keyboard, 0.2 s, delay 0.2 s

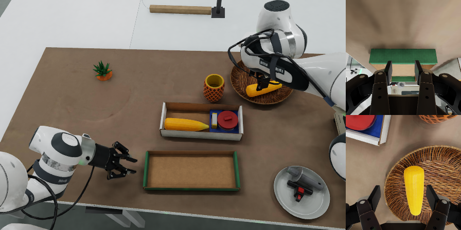R 277 821 645, 4 100 -3, -18 4 98, 76. L -201 891 333, 72 69 -2, 3 0 100, 40. Camera 949, -5 85 52, 100 6 0

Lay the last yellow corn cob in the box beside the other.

R> d11 f8 w5 q1 x1 L> x1
